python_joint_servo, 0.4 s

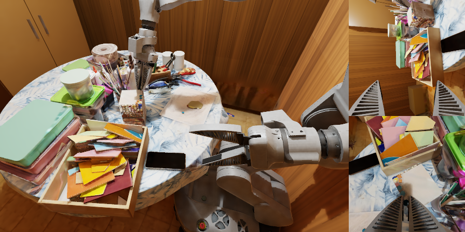R joints 8 -28 -83 -54 25 -34 65, 661 -92 185, 10 41 -91, 97 -26 -1, 11. L joints 155 77 -10 -167 44 71 13, 367 255 289, 94 0 -33, -33 2 -94, 119. Camera 373 533 668, 15 -69 -70, -98 -21 0
right.servo_j([0.145, -0.484, -1.450, -0.944, 0.440, -0.589, 1.141])
right.gripper.move(0.011)
left.servo_j([2.700, 1.341, -0.166, -2.919, 0.772, 1.233, 0.228])
left.gripper.move(0.119)

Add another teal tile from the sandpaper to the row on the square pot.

right.servo_j([0.131, -0.453, -1.451, -0.906, 0.438, -0.576, 1.127])
right.gripper.move(0.006)
